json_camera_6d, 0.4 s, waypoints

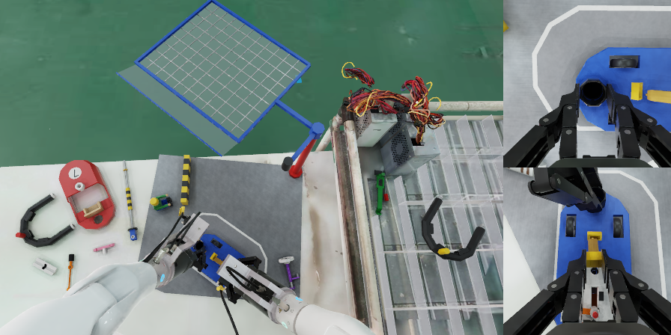R -71 259 803, -56 -7 83, 55 -78 30, 16. L -149 218 845, 17 6 98, 82 54 -17, 29. Camera 918, 4 -34 -94
{"right": {"position": [-0.071, 0.259, 0.803], "rotation": [-0.624, -0.624, -0.471, 0.549, -0.778, 0.304], "gripper": 0.016}, "left": {"position": [-0.149, 0.218, 0.845], "rotation": [0.541, -0.840, -0.042, 0.825, 0.539, -0.171], "gripper": 0.029}}

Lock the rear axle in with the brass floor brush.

{"right": {"position": [-0.071, 0.260, 0.804], "rotation": [-0.623, -0.625, -0.470, 0.551, -0.777, 0.304], "gripper": 0.000}, "left": {"position": [-0.149, 0.218, 0.845], "rotation": [0.547, -0.836, -0.044, 0.820, 0.545, -0.171], "gripper": 0.000}}
